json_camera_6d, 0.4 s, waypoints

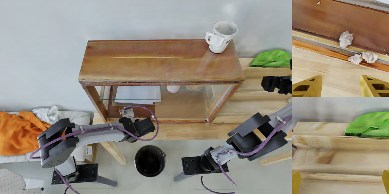R 532 -78 695, -4 -46 89, 100 -7 0, 93. L -79 141 877, -13 -9 99, 96 -25 10, 41. Camera 889, -3 -49 -87
{"right": {"position": [0.532, -0.078, 0.695], "rotation": [-0.062, -0.885, -0.461, 0.997, -0.072, 0.003], "gripper": 0.093}, "left": {"position": [-0.079, 0.141, 0.877], "rotation": [-0.235, -0.965, -0.114, 0.964, -0.246, 0.101], "gripper": 0.041}}

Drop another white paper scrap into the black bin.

{"right": {"position": [0.532, -0.079, 0.695], "rotation": [-0.062, -0.885, -0.462, 0.997, -0.072, 0.004], "gripper": 0.093}, "left": {"position": [-0.085, 0.096, 0.904], "rotation": [-0.364, -0.923, -0.127, 0.916, -0.379, 0.129], "gripper": 0.042}}
